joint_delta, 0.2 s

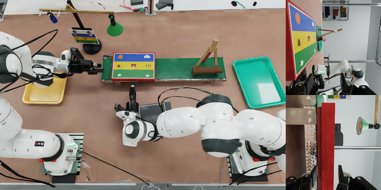R joints 78 61 6 -84 -99 88 54, 349 113 102, 100 -3 2, -2 0 100, 44. L joints -2 24 8 -136 -81 83 71, 414 288 197, -9 -100 0, 0 0 100, 55. Camera -39 29 1042, 32 3 -95, -1 -100 -3

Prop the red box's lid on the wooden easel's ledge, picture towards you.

R494498499500498509499501 L500500500500500500500499
